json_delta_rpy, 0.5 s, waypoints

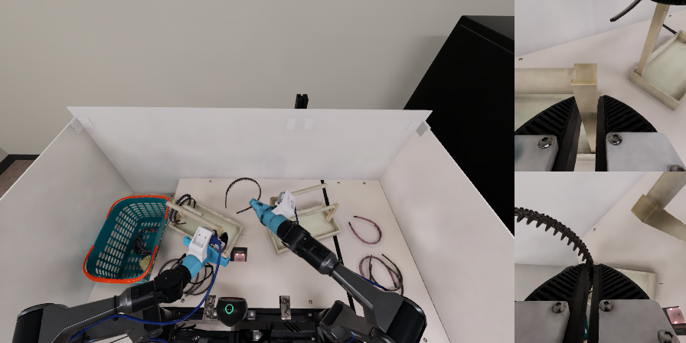R 326 -35 260, 72 44 -54, -18 -63 -76, 4. L 242 89 198, 77 -39 -50, -45 -89 -1, 15. Camera -61 -38 923, 64 0 -77, 1 -100 1

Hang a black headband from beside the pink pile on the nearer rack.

{"right": {"position": {"x": 59.3, "y": 102.8, "z": -76.8}, "rotation": {"roll": -15.3, "pitch": -22.1, "yaw": 31.1}, "grip": 0.00}, "left": {"position": {"x": 0.2, "y": -0.1, "z": 0.0}, "grip": 0.00}}
